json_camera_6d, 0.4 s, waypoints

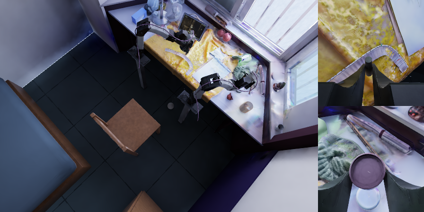R 751 -209 1622, 82 -37 44, 51 82 -26, 51. L 257 -491 1745, 74 26 62, 24 76 -61, 12. Camera 1650, 0 -29 -96
{"right": {"position": [0.751, -0.209, 1.622], "rotation": [0.265, -0.440, -0.858, 0.513, 0.818, -0.261], "gripper": 0.051}, "left": {"position": [0.257, -0.491, 1.745], "rotation": [0.624, -0.596, -0.505, 0.237, 0.760, -0.605], "gripper": 0.012}}

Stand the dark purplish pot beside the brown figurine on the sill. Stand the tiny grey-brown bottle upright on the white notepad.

{"right": {"position": [0.859, -0.130, 1.602], "rotation": [0.361, -0.313, -0.879, 0.145, 0.949, -0.278], "gripper": 0.008}, "left": {"position": [0.354, -0.422, 1.761], "rotation": [0.422, -0.359, -0.832, -0.090, 0.897, -0.432], "gripper": 0.000}}
